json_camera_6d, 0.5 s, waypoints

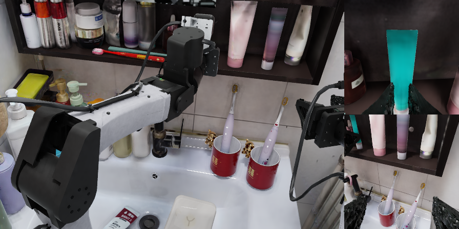R 275 -21 611, -23 -51 83, 97 -11 20, 72. L 70 -168 774, 25 -58 78, 97 16 -19, 17. Camera 717, 3 -81 -59
{"right": {"position": [0.275, -0.021, 0.611], "rotation": [0.005, -0.855, -0.519, 0.974, -0.113, 0.196], "gripper": 0.072}, "left": {"position": [0.070, -0.168, 0.774], "rotation": [0.018, -0.798, -0.602, 0.969, 0.163, -0.187], "gripper": 0.017}}

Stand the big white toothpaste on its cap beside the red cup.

{"right": {"position": [0.274, -0.021, 0.612], "rotation": [0.006, -0.852, -0.523, 0.976, -0.110, 0.190], "gripper": 0.072}, "left": {"position": [0.074, -0.161, 0.782], "rotation": [0.037, -0.811, -0.585, 0.968, 0.175, -0.180], "gripper": 0.040}}
